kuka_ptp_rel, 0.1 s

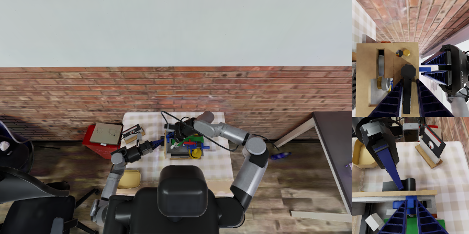R joints -93 -56 79 -94 58 -46 46, 409 38 271, 1 70 -71, 100 0 2, 16. L joints -4 31 -4 -101 119 52 89, 389 75 238, 49 -87 0, 0 0 100, 23. Camera 25 -4 1296, 45 0 -89, -1 -100 0

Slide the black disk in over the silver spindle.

R: PTP_REL {A1 -0.14, A2 -0.97, A3 -0.43, A4 -0.27, A5 -0.54, A6 -0.74, A7 -0.28}
R: GRIP(16.0)
L: GRIP(23.1)
